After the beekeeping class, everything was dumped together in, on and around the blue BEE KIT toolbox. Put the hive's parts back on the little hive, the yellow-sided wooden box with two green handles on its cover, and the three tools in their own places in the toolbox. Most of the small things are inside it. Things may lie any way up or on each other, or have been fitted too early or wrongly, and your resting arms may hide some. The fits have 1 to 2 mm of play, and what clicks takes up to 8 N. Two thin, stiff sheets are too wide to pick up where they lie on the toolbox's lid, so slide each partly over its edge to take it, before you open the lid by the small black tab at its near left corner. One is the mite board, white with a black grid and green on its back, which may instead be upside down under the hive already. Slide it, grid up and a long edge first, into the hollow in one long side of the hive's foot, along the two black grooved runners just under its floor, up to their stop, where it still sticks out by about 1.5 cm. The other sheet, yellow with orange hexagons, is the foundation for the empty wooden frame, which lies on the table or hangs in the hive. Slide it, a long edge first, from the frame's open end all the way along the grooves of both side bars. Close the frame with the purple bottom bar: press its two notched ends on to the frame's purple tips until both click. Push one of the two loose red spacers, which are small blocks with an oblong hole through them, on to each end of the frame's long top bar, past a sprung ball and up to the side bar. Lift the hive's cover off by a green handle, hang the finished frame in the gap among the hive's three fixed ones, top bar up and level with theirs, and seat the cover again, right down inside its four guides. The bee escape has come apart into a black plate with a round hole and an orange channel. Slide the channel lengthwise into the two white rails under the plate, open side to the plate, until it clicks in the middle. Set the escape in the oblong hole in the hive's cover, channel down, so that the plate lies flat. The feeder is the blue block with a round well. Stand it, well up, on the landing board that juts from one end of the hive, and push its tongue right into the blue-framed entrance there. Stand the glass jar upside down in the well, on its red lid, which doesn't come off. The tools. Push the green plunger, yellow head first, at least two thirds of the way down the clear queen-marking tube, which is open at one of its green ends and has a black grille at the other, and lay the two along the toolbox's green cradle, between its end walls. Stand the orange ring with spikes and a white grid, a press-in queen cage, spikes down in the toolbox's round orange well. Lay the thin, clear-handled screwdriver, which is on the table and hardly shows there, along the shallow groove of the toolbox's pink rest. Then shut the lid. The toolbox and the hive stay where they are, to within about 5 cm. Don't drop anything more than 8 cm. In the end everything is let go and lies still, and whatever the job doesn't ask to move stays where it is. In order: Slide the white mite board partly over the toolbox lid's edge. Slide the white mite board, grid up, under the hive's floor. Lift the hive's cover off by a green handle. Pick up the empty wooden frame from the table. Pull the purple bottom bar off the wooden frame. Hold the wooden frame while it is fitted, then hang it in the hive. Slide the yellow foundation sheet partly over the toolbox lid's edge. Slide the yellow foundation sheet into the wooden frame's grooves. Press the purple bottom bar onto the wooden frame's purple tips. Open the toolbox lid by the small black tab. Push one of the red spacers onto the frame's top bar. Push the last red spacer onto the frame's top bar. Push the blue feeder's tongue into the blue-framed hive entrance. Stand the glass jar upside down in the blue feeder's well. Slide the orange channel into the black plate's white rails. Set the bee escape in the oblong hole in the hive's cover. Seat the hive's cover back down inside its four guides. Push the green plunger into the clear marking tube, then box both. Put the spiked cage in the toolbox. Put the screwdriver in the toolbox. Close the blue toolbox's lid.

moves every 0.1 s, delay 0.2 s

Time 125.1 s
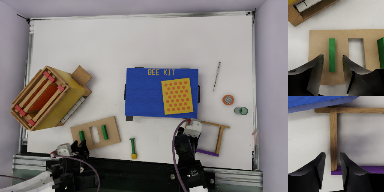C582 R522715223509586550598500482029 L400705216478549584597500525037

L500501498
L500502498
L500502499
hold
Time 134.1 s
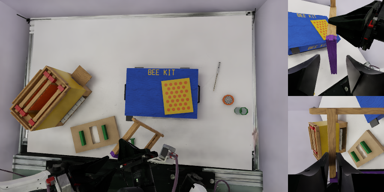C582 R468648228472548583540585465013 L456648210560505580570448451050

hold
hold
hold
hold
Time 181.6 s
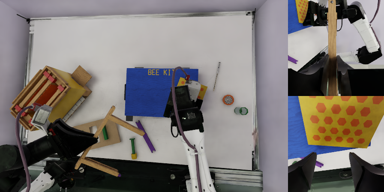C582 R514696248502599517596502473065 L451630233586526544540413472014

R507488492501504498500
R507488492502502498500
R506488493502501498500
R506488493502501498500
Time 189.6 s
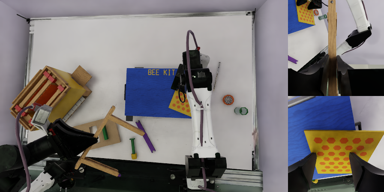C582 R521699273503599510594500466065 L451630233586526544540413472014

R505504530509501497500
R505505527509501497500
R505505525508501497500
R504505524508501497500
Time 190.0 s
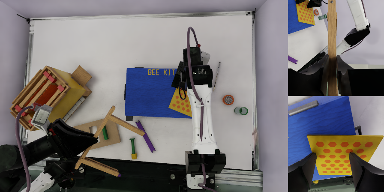C582 R522699275503599510594500466065 L451630233586526544540413472014

R504505524508501497500
R504505523509501497500
R504505523509501497500
R504504523509501497500
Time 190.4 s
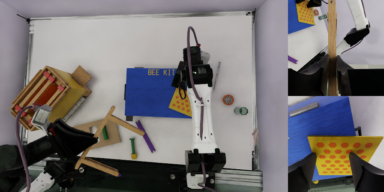C582 R522699275503599510594500466065 L451630233586526544540413472014

R504505523509501497500
R504505523509501497500
R504505523509501497500
R504505523509501497500
R504505523509501497500
R504505523509501497500
R504505523509501497500
R500500500500500500500
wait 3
R500496500
R500491499
R499486494
R497482489
R496479479502500499500
R494477469503501499500
R493477456504501499500
R491478453507502499500
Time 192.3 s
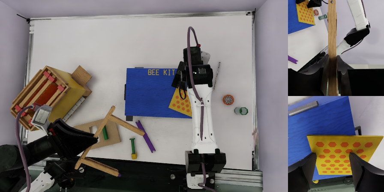C582 R522699275503599510594500466065 L451630233586526544540413472014

R490478470509501499500
R489478475512502499500
R490480480513502498500
R492485479510502498500
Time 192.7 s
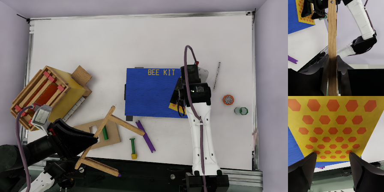C582 R520698258504600505594498466065 L451630233586526544540413472014

R492484481510502499500
R494485487511502499500
R495489488510503499500
R495491491509502499500
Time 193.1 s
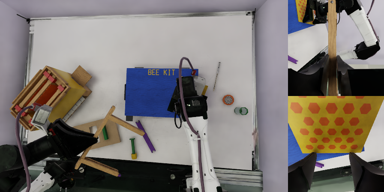C582 R518698250505600508594498466065 L451630233586526544540413472014

R495492496510502499500
R496494498509502499500
R497494501509501499500
R497496502507501499500
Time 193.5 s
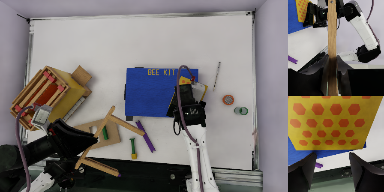C582 R517700246505599510593499465065 L451630233586526544540413472014

R497499503506501499500
R497502503505501499500
R497502503505501499500
R497502503504501499500
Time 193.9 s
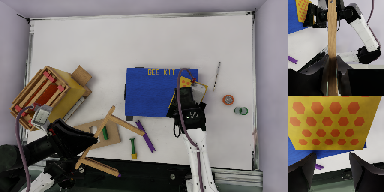C582 R517700245505599513593500464065 L451630233586526544540413472014

R497502503503501499500
R497502503503501499500
R497502503503501499500
R497502503503501499500
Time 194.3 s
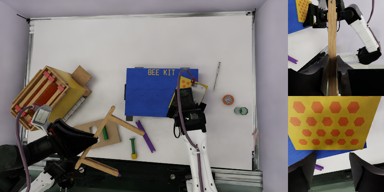C582 R517700245505599514593500464065 L451630233586526544540413472014

R497502503503501499500
R497502503503501499500
R497502503503501499500
R497502503503501499500
R497502503503501499500
R497502503503501499500
R497502503503501499500
R497502503503501499500
R498502506503501499500
R498503508503501499500
R499503512503501499500
R499503516503501499500
R500502520503501499500
R500502524504501499500
R500502527505501499500
R501502531507501499500
R501502534509501499500
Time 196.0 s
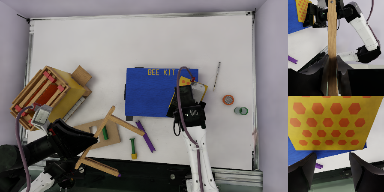C582 R517700246505599510594499465064 L451630233586526544540413472014

R502502537511502499500
R502501539512502498500
R502501542513502498500
R503501544514503497500
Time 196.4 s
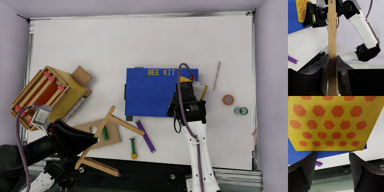C582 R517700246504600506594499466064 L451630233586526544540413472014

R504501545515503497500
R504501543515504497500
R504501541516504497500
R503501540516504497500
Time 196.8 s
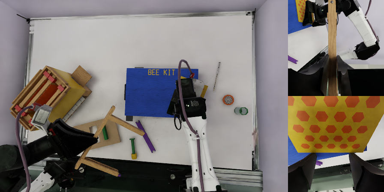C582 R517700247503600503595498467064 L451630233586526544540413472014

R503501539516504497500
R503501539516504497500
R503501539516504497500
R503501539516504497500
R503501539516504497500
R503501539516504497500
R503501539516504497500
R503501539516504497500
R503501539516504497500
R503501539516504497500
R500500500500500500500
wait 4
R500500500500501500500
R500499498499502501500
R500499497499503502500
R500499496498504503500
R500499497499503502500
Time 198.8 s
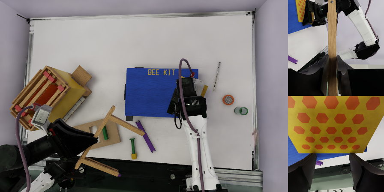C582 R517700248502600503594499467064 L450630233586526544540413472014

R499499497499503501500
R499498498
R499498497
R499498497
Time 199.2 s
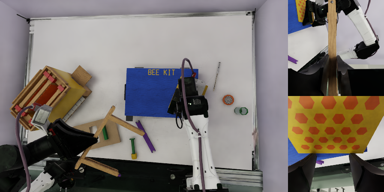C582 R517701248500600502594500465064 L450630233586526544540413472014

R500498498
R500498498
R500498498
R500498499
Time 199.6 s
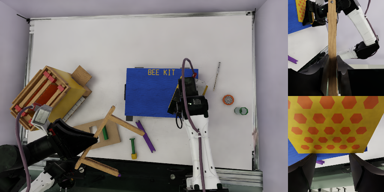C582 R517701247500600502593500464064 L450630233586526544540413472014

R500499499
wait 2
R500499502
R501500504
R501500507
R501500510
R502500512
R502500515
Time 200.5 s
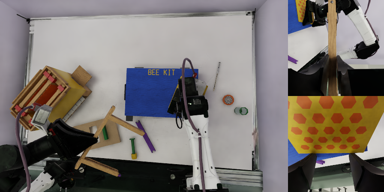C582 R517701247500600501593500463064 L450630233586526544540413472014

R502499514
R503499517
R503499520504499500500
R503499519505499500500
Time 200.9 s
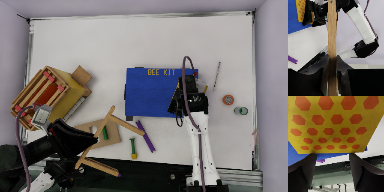C582 R517700247500600498593499463064 L450630233586526544540413472014

R503499518505499500500
R503499516505499499500
R503499516505499499500
R503499516505499499500
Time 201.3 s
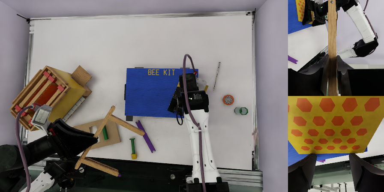C582 R517701248500600497593499463064 L450630233586526544540413472014

R503499516505499499500
R503500515505499499500
R502500512504499500500
R502500508504499500500
R501501507503499500500
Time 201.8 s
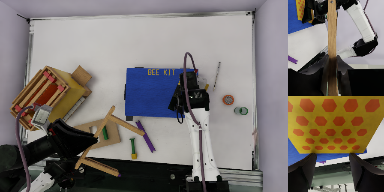C582 R518700250500600498593500463064 L450630233586526544540413472014

R500501505
R500501505
R500501505
R500501505
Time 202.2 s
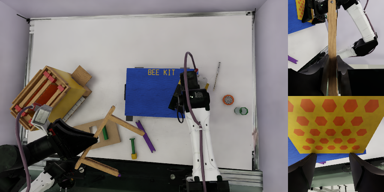C582 R518700251500600499593500463064 L450630233586526544540413472014

R500501505
R500501504
R500501504
R500501504
R500501504
R500501504
R500502507
R501502509
R501502513
R501503515
R501503515
R501504513
R500504512
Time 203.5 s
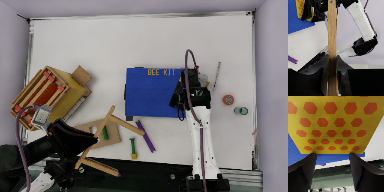C582 R519700254500600502593500464064 L450630233586526544540413472014

R500505510
R500505510
R499505509
R499505509
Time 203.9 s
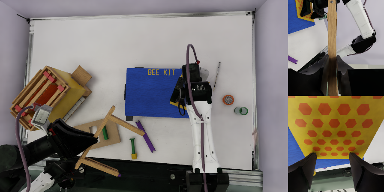C582 R520700259501600504593501464064 L450630233586526544540413472014

R499505508497500501500
R499506507497500501500
R499506507496500501500
R499506507496500501500
